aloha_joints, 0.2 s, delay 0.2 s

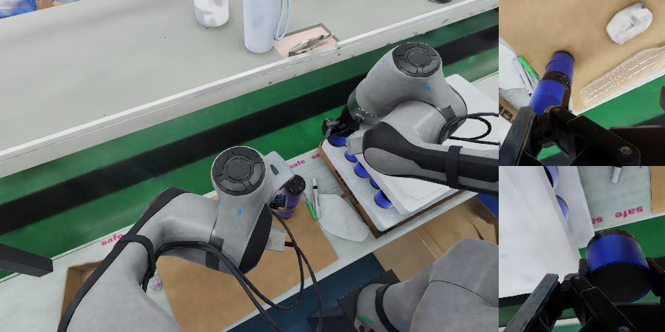R joints 22 -31 -32 -153 -33 140 30, 440 -386 251, 28 -11 -95, 27 96 -4, 60. L joints -18 -9 -30 -141 -7 148 -9, 361 -84 223, 19 -19 -96, 55 83 -5, 88. Camera 138 40 852, 45 -22 -87, -43 -90 0
[-0.314, -0.162, -0.516, -2.457, -0.120, 2.590, -0.161, 1.00, 0.391, -0.542, -0.557, -2.674, -0.573, 2.448, 0.520, 0.68]

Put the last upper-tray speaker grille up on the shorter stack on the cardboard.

[-0.299, -0.271, -0.469, -2.563, -0.202, 2.565, -0.215, 1.00, 0.482, -0.493, -0.508, -2.652, -0.538, 2.445, 0.523, 0.22]
